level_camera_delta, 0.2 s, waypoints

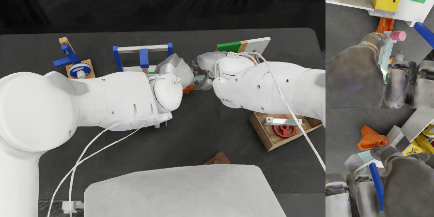R 103 744 392, -22 98 1, -11 -2 -99, 16, tips -37 -81 196, -35 -104 194, -16 -72 106, 1 -77 95, 21 -84 84. L 39 732 380, -17 91 37, 50 -25 83, 29, tips -45 76 198, -43 114 197, -17 71 106, 1 78 96, 18 81 87. Camera 840, 0 93 37, 100 0 0

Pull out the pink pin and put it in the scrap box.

R501504501502499499484t500500500i500500500l500500500 L500506504503501500502t500501500i500499500r500500500
